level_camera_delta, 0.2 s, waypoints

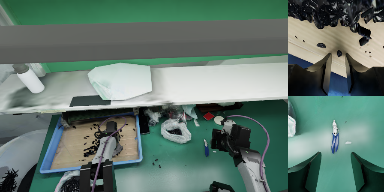R 403 716 314, 10 72 68, 99 0 -14, 57. L -170 833 295, -17 97 18, 76 1 64, 26. Camera 866, 0 73 68, 100 0 0

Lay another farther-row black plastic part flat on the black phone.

R500500500500500500501 L501503500499500500501
